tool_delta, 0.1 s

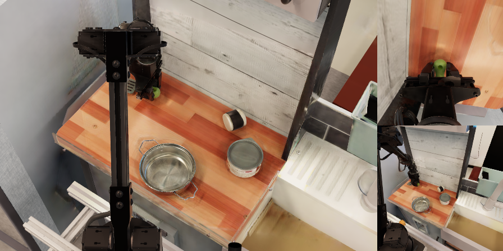R -75 883 685, 0 100 1, -39 1 -92, 22. Camera 903, 0 83 56, 100 0 0

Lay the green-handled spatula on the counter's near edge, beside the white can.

R501502468499500500478
